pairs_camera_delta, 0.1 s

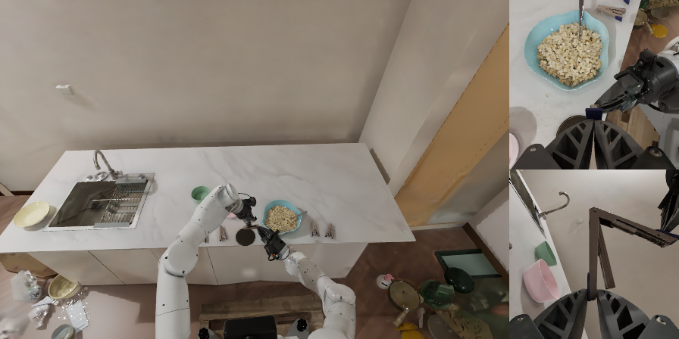R 23 305 1264, -73 -62 30, 40 -73 -55, 7. L -11 239 1189, 45 49 74, 33 68 -65, 0. Camera 1250, -2 -69 -72

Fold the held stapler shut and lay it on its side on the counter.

R: position x=+0 y=+0 z=+0 rotation rx=+0.0 ry=-0.1 rz=+0.0 grip=-7 | L: position x=+11 y=+9 z=+15 rotation rx=-0.2 ry=+0.0 rz=-0.3
